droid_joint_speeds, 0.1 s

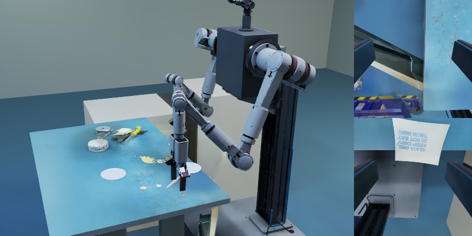R joints 106 -90 -109 -117 7 132 20, 252 -194 33, 0 -1 -100, 5 -100 1, 69. L joints -115 -85 102 -112 -13 134 -20, 478 408 127, 2 0 -100, 3 -100 0, 78. Camera 945 1676 883, -32 -88 -34, -94 34 0

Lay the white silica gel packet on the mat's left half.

[-0.10, 0.05, 0.02, 0.04, 0.00, -0.17, 0.04, 0.10, 0.00, 0.00, 0.00, 0.00, 0.00, 0.00, 0.00, 0.00]
